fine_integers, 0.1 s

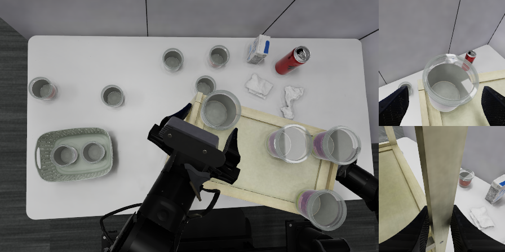R 321 -168 274, 63 65 -42, 72 -69 0, 21. L 347 104 489, 70 -46 -54, -49 -86 10, 79. Camera 307 189 935, 8 -11 -99, -2 -99 11
32072,-16768,27392,-21577,-9178,-13730,2111,34748,10382,48858,24331,-5740,12782,7874

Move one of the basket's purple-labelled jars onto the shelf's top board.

32046,-16770,27390,-21580,-9183,-13725,1618,32685,13883,48111,23295,-1733,10996,7860
